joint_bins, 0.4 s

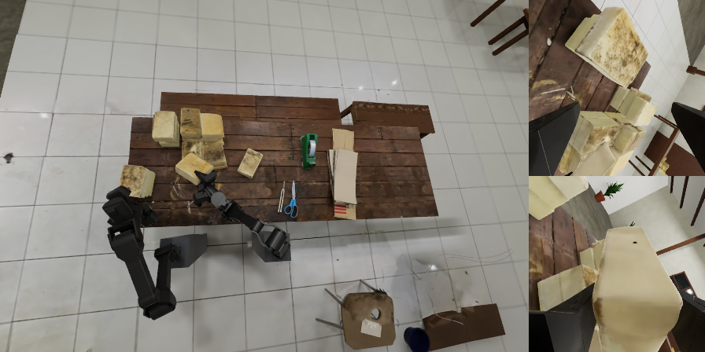R joints 52 108 53 49 10 -64, 346 141 178, 73 67 -9, 35 -25 90, 44. L joints 21 52 62 -54 0 -104, 244 351 255, 66 25 -71, 56 46 69, 86. Camera 112 -21 1135, 24 -15 -96, -4 -99 15

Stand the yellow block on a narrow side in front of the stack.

130 97 104 107 116 208 59 128 128 128 128 128 128 255
